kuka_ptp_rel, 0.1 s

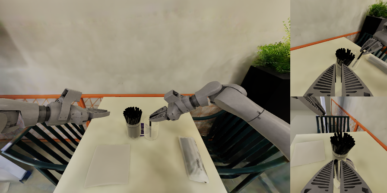R joints -20 -50 -31 -115 23 -44 55, 528 -15 194, 23 73 -64, 97 -22 9, 18. L joints 61 39 -31 -138 -34 73 -46, 494 223 261, 62 -57 -53, -61 -78 12, 17. Base. Camera 46 23 660, 83 0 -56, 1 -100 0

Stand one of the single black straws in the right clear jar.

R: PTP_REL {A1 0.03, A2 0.01, A3 0.01, A4 0.02, A5 0.03, A6 0.06, A7 0.05}
R: GRIP(19.4)
L: GRIP(16.6)
